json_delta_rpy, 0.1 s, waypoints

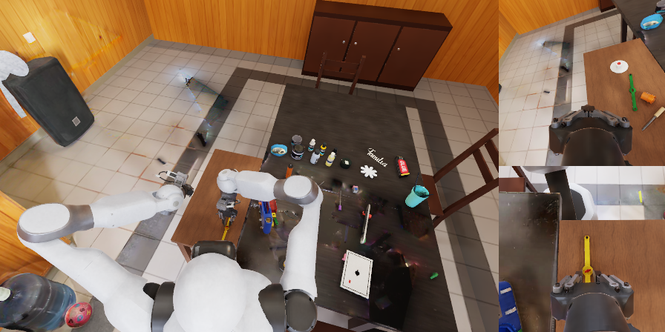R 420 27 28, -25 6 -97, 24 97 0, 22. L 553 212 183, 69 -2 -73, -29 -93 -25, 0. Camera -119 -62 1162, 63 -1 -77, 1 -100 2

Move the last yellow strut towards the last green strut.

{"right": {"position": {"x": 0.7, "y": 0.0, "z": -9.4}, "rotation": {"roll": 0.1, "pitch": 0.3, "yaw": 0.0}, "grip": 0.00}, "left": {"position": {"x": 0.4, "y": -0.4, "z": -0.3}, "rotation": {"roll": 0.0, "pitch": 0.0, "yaw": 0.1}}}
